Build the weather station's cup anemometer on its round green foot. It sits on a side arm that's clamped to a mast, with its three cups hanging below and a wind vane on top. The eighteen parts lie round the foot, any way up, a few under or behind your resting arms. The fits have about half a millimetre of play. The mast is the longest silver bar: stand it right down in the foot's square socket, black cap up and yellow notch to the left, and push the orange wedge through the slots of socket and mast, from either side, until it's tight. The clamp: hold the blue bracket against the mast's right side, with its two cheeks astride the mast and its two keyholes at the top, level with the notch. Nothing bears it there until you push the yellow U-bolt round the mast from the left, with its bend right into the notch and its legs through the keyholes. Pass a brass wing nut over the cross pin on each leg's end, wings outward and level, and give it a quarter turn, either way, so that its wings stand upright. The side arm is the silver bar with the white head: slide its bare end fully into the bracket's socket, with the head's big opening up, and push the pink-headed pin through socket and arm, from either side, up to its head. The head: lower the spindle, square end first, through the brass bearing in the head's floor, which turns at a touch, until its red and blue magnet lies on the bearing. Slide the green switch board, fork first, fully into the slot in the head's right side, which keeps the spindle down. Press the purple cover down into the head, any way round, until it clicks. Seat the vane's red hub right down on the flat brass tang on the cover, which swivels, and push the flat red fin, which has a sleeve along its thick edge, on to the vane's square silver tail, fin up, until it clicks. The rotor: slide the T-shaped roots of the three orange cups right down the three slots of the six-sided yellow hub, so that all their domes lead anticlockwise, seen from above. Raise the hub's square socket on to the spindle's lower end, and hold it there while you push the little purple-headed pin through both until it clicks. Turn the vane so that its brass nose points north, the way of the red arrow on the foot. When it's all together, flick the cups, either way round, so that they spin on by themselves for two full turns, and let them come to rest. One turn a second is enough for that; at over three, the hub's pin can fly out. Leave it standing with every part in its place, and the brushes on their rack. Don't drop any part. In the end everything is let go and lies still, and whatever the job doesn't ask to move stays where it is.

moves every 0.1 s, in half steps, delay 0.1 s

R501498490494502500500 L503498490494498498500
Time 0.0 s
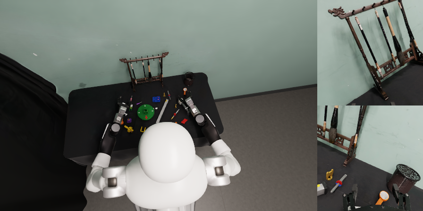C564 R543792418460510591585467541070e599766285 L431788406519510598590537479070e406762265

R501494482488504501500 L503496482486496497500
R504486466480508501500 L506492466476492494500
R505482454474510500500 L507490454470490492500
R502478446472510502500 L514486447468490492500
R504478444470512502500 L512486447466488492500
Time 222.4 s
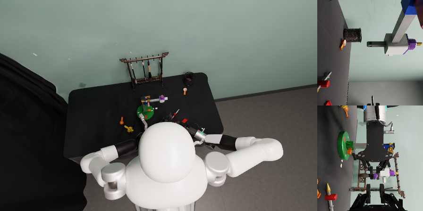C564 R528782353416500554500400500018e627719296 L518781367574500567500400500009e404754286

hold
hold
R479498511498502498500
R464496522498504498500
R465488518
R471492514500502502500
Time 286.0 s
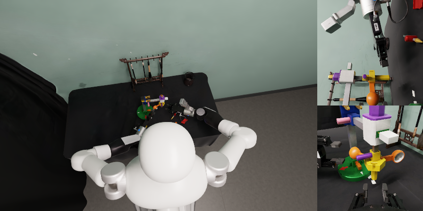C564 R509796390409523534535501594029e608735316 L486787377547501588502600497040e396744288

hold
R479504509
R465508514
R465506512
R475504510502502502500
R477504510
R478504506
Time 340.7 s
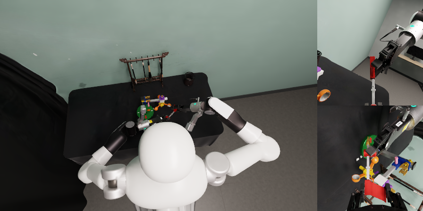C564 R522757367432569523430429506041e626716299 L513771359594510533535459416018e400755276

R492506493
R491506491
R492504493
R494502494
hold
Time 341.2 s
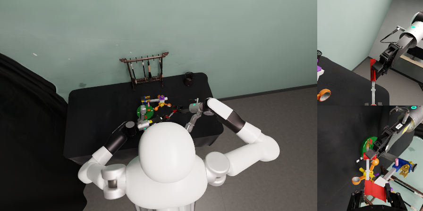C564 R521758366432569523430429507041e626716300 L513771359594510534535459416018e400755276

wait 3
R496504498
R490508493
R489510491
R489510491
R492506493
R492506493
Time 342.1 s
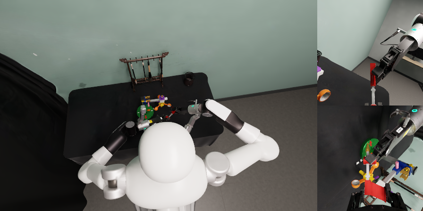C564 R519760365432569523430429507041e626717300 L513771359594510534535459416018e400755276

R491508491
R490508493
R492506493
R494504494
R494504494
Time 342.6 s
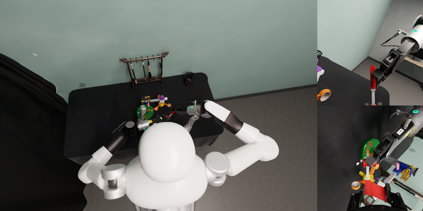C564 R518761364432569523430429507041e626717300 L513771359594510534535459416018e400755276

R494504494
R494504494
R494502494
R494502494
R496502494
R496502494
R496502494
R496502494
R496502494
R496502494
R496502494
R498500498
R500500500498500500490
R500500500500502500514
R498500500500500500510
R498500498500500500508
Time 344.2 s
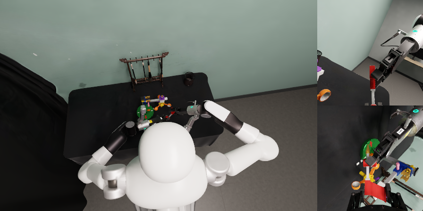C564 R517761364432570523430429507046e626717300 L513770358594510533534459415018e400755276

L496508504
R504500504 L496508504
L496506502
R512490499 L498504502
R522480496
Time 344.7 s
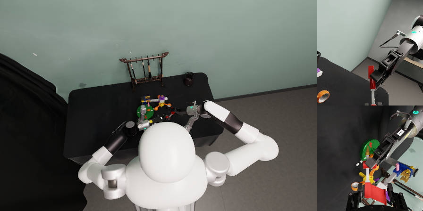C564 R517761364432570523430429507050e626717300 L513770359594510533534459415018e400755276

R535466492
R545460491
R568472501 L495480514501504510490
R586488508 L492458528505510518490
R579498513 L488420555512514529490
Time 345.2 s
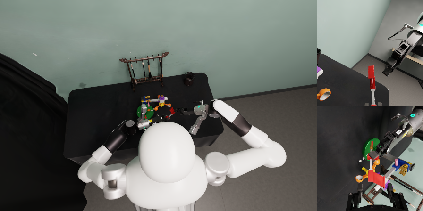C564 R529755361432569522430429506050e630712292 L513769360594515531534460415018e400752280

R561500512 L485406569515518539490
R532500506 L482400583519522545490
R512500505 L482412589519524549490
L484432593521524552490
L484446593521526552490
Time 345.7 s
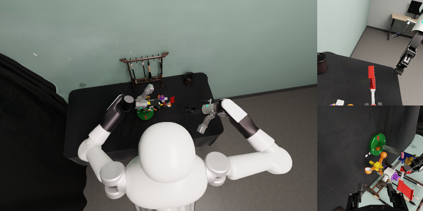C564 R539755363432570523430429507050e632710285 L508752377586548517528483406018e403735304

L487470579515522545490
L489486571513518539490
L495508542508512525490
L501514522505506512490e519466515
L500514506e504482504
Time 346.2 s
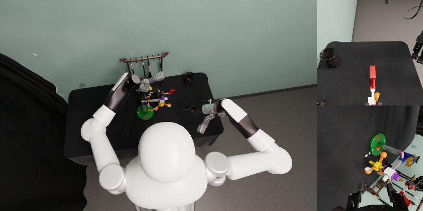C564 R539755363432570523430429507050e632710285 L504749393569572511516500401018e414712321

hold
L502496500
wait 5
L502502500500504500490
L502504500500508498490
L500504502500508500490
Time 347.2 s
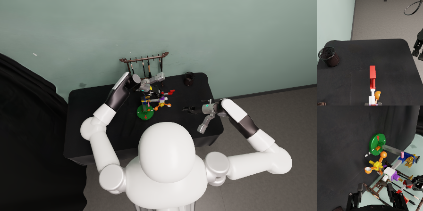C564 R539754363432570523430429507050e632710285 L504750394568573510513501401018e415710322

L498506502498508500490
hold
Le500490502
Le498490500
hold
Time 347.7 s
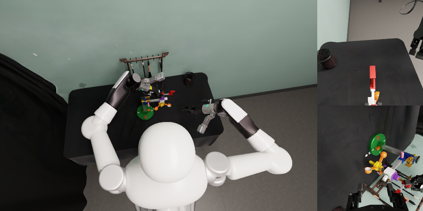C564 R539754363432570523430429507050e632710285 L505751394569572506509500400018e417709323

hold
hold
hold
hold
hold
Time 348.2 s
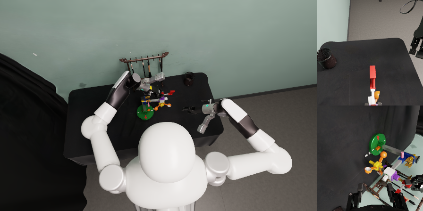C564 R539754363432570523430429507050e632710285 L504751394569573506509500400018e417709323

hold
hold
L500500500502502500490
L498500500502506500490
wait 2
L504500498
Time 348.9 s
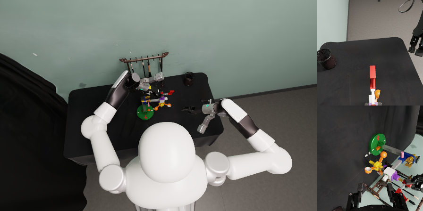C564 R539754363432570523430429507050e632710285 L503751394569572505507501400018e417708323

L504500498
hold
L502500498
L504500498498500502490
hold
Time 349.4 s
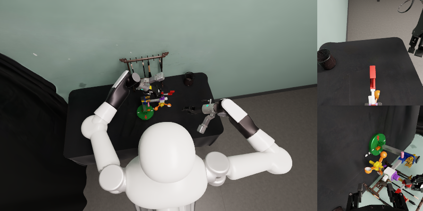C564 R539754363432570523430429507050e632710285 L504751394569573505506501400018e417708323

hold
hold
hold
L498502500
L496502502
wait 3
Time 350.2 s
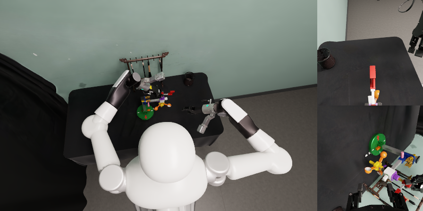C564 R539754363432570523430429507050e632710285 L504751394568573504506500400018e418708324

hold
L500504500
L500508500
L500510500500500498490
L500510500
L498510500
L500510500e494490498
L500506500e494488498
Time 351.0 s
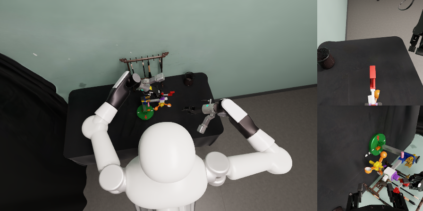C564 R539754363432570523430429507050e632710285 L504754394569572504506500400018e418709323

hold
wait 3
L500502500
L500506500
L498510500
L498512498
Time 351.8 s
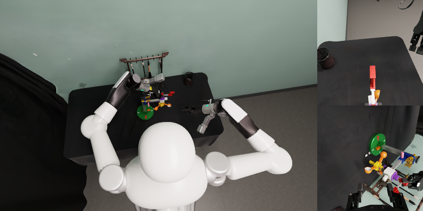C564 R539754363432570523430429507050e632710285 L504754394569572505506501400018e417708323

L498510498
L500506500
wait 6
L500502498500496500490
L500502500500492500490
L498502500500482500490
